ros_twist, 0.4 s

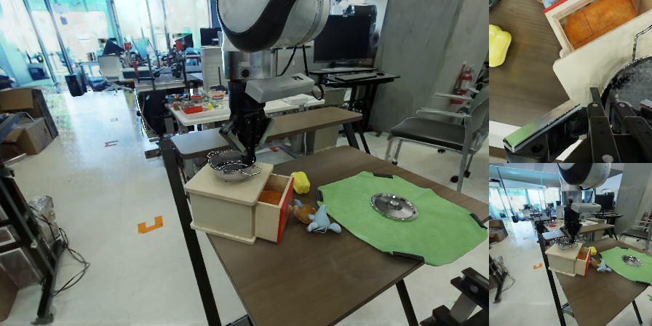R 709 284 135, -1 0 -100, -35 94 0, 9. Camera 268 455 369, 83 -30 -46, -36 -93 -3

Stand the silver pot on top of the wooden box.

twist: {linear: {x: 0.001, y: 0.002, z: -0.002}, angular: {x: 0.00, y: 0.00, z: 0.00}}
gripper: {position: 0.003}
